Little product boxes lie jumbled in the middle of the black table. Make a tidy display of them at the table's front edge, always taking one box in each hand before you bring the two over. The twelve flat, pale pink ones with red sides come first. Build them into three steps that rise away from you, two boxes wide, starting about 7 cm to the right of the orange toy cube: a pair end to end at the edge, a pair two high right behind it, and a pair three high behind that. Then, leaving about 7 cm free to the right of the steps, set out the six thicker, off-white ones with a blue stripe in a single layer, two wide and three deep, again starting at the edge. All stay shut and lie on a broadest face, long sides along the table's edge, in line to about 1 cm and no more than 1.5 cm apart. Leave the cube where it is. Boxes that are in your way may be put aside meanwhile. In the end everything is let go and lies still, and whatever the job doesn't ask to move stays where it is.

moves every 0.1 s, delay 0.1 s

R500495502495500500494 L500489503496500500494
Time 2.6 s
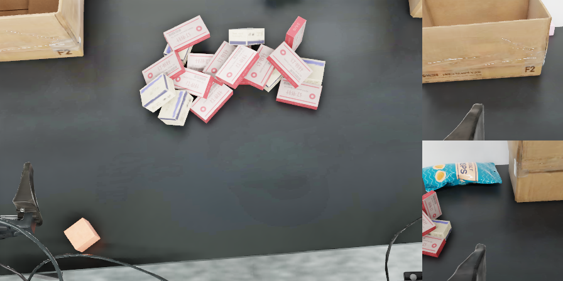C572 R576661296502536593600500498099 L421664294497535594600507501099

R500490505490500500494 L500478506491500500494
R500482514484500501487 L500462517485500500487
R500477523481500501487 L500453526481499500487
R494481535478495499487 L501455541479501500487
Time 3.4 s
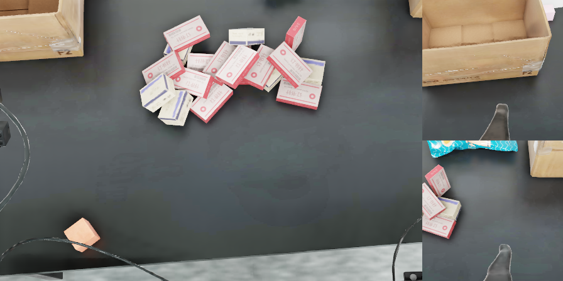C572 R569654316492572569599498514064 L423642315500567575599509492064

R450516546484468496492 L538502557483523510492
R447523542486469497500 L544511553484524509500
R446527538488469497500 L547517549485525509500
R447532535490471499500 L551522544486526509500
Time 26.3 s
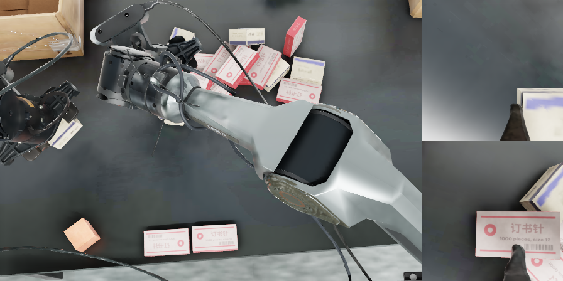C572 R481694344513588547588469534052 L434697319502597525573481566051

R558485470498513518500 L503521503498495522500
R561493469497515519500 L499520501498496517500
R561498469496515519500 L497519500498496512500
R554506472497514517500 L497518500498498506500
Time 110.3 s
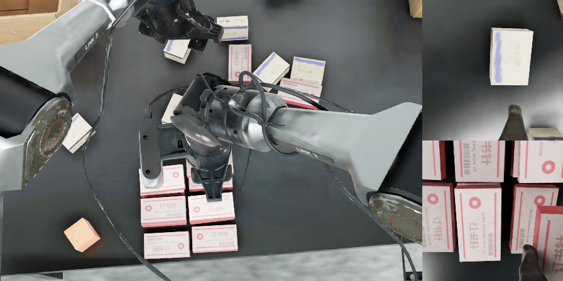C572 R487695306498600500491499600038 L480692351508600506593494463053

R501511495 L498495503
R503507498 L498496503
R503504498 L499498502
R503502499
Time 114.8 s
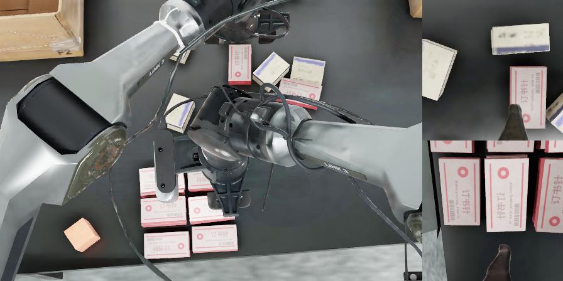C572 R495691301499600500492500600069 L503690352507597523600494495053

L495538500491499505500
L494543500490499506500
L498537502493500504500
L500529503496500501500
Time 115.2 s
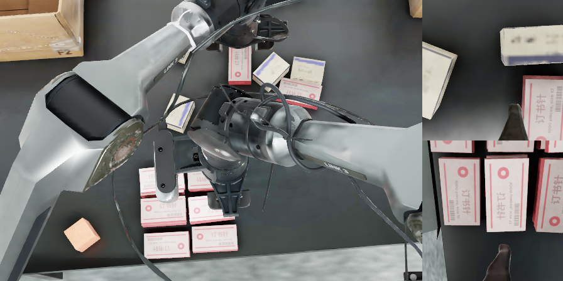C572 R495691301499600500492500600069 L502704354502599516600499497053

L501520502
L501515502
L503508501500501499500
L504503500
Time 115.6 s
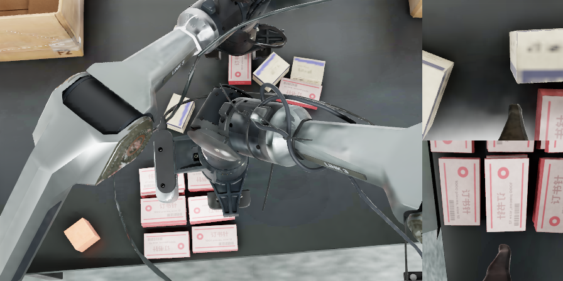C572 R495691301499600500492500600069 L501710355500599514600500497053

L504499499
L503498499
L502499499500501500494
L502499499500501500494
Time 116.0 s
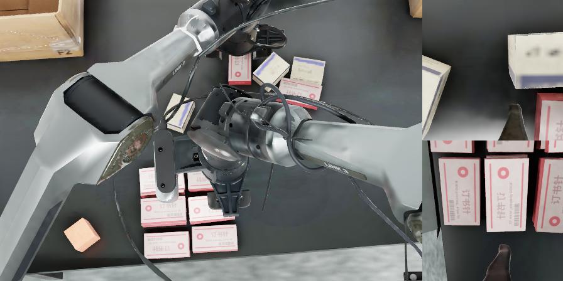C572 R495691301499600500492500600069 L501710355501599515600500497052

L501499499500501500494
hold
L501500499500501500487
L501500499500501500487
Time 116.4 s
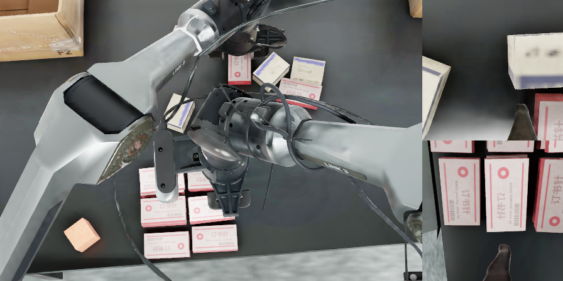C572 R495691301499600500492500600069 L502710355501599515600500497039

L501500499500500500487
L501500499500500500487
R509500505500501501500 L501500499500500500494
R518499510501503501500 L501500499500500500494
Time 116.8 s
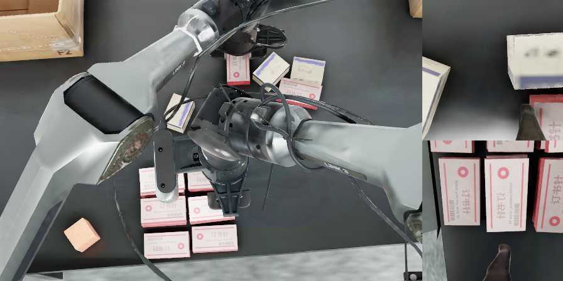C572 R495690301499600500492500600069 L502710355501599515600500497038

R534499518501507501500 L501487498499500499494
R546500523501509501500 L502473496499500499504
R556499531502513501500 L495467495
R562498535502516502500 L489464496
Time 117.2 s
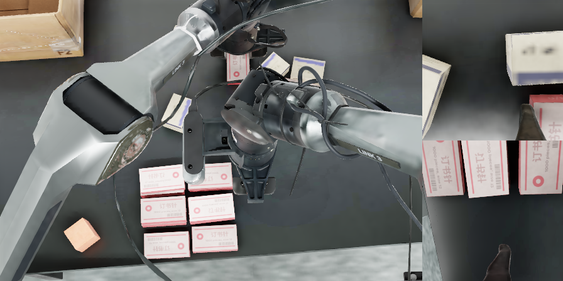C572 R506689306499600500501500600069 L502708355501599515600499496038

R561496542502521502500 L468474492500505500500
R559495547503524503500 L449486487499510501500
R538493556503529504500 L433493484500515501500
R520491564503534505500 L427494484500517500500
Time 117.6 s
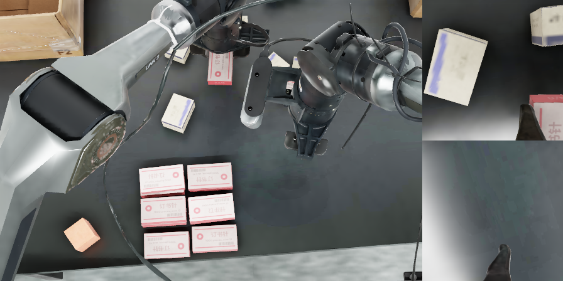C572 R528686323497600504529497596069 L489700349501599513599501486038

R490490565503533505500 L428492479501523500500
R472493557501530504500 L431491475501527499500
R465498544499523503500 L446490466501535499500
R465502535499518502500 L460490460501540499500
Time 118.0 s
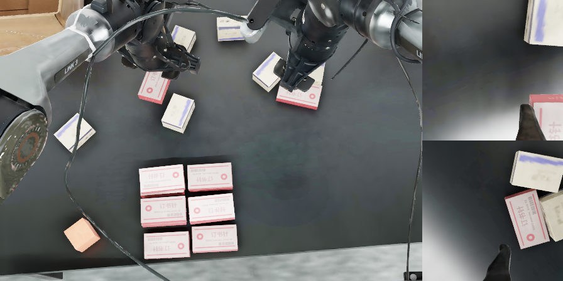C572 R522683345493599510559496580069 L465698340505599511591500458038

R474510522499512501500 L489490458502540499500
R482517514499508501500 L512490458502538499500
R492516507499504500500 L523491466502528498500
R497510503 L525493473501520498500
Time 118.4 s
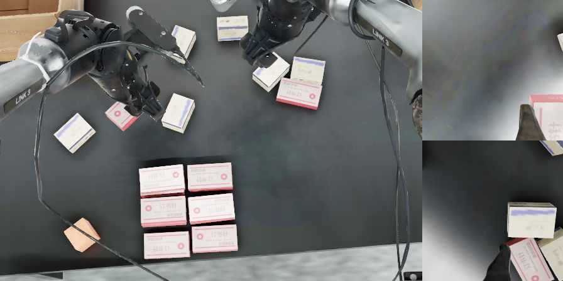C572 R516686350493599509568498574069 L464695327510599508564500423038

R498505502 L515496484500509499500
R499503502 L507497492500503499500
R499503502 L501498497
R499503502 L499498498
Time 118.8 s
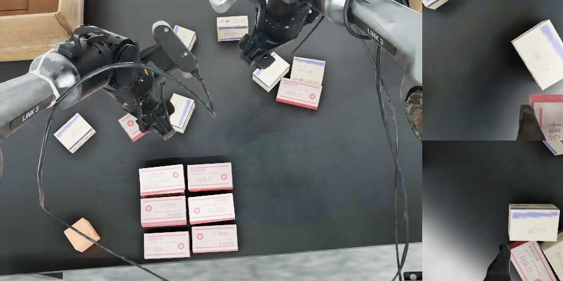C572 R516686350494599509568498573069 L468694324511599508557500418038

R499503502 L499499498
R499502502 L499499498
L499499498
hold
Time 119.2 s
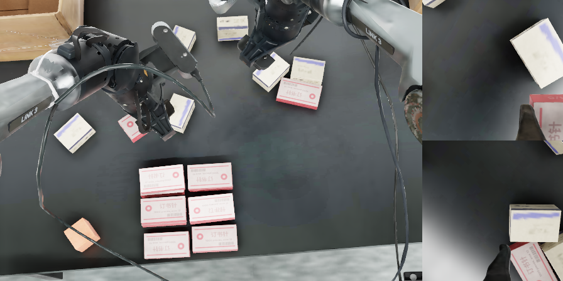C572 R516687350494599509568498573069 L468694323512599508557500418038

hold
hold
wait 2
R501512498496500498500
R502525497493500496500
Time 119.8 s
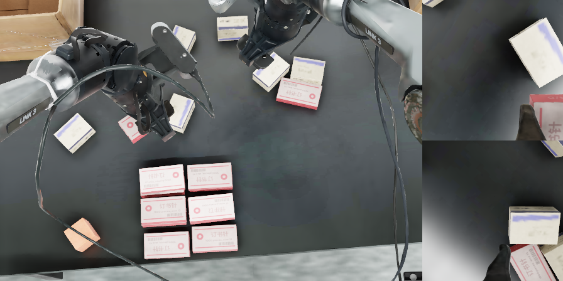C572 R515688350494599509568498573069 L468694323512599508557500418038

R503537496491500495500
R503543495490500494500
R503538495493500496500
R503532496497500498500
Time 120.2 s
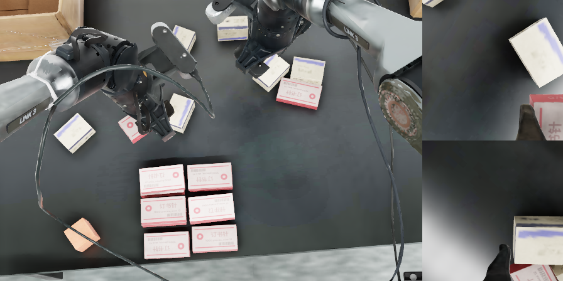C572 R515699351498600502568500573069 L468694323512599508557500418038

R504522499
R505518500500501500500
R503511500
R500506498499500500500
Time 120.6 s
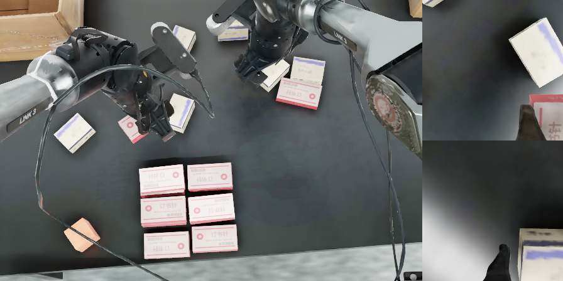C572 R515707350498600501568500573069 L468694323512599508557500418038

R500502498499500499494
R500500499500500500494
R501500499500500500487
R502500499500500500487
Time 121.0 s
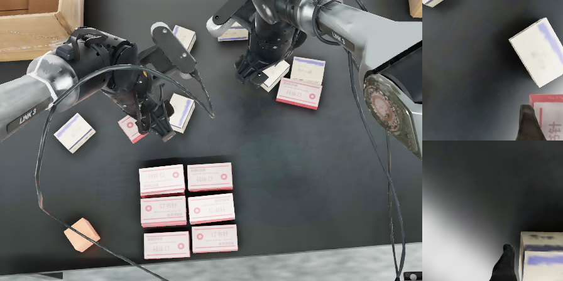C572 R515707351498600501568500573059 L468694323512599508557500418038

R502500498499500500487
R502500498499500499487
R502500498499500499487
R501500498499500499494
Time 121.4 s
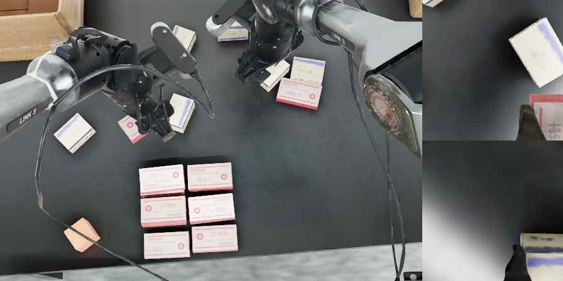C572 R515707351498600501568500573052 L468694323512599508557500418038

R502488497499500500494
R502477497500500500494
R502470497500500500504
R501468498
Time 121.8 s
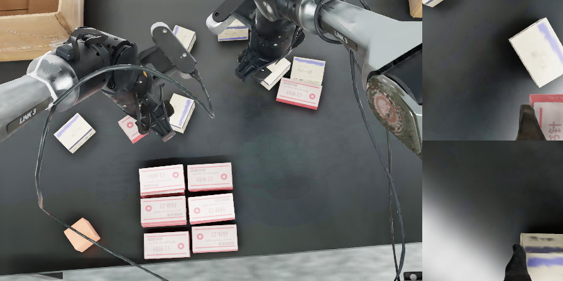C572 R515703350498600502568500573052 L468694323512599508557500418038

R501472498
R500475499
R499482501
R499488501
